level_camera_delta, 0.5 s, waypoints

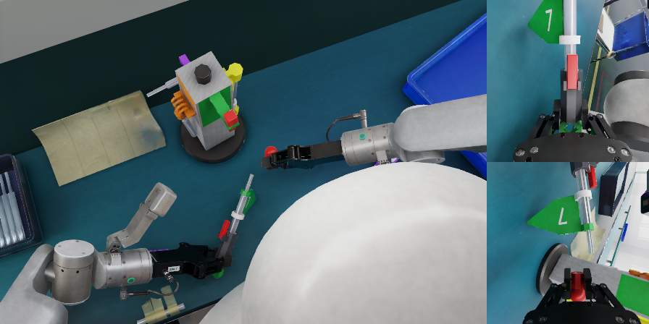R 50 930 255, -89 45 -5, -44 -89 -7, 15. L -41 983 97, 86 49 14, 48 -70 -52, 24. Camera 1034, 0 96 27, 100 0 0

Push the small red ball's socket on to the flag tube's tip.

R496501498503498501485 L504499495493496498476
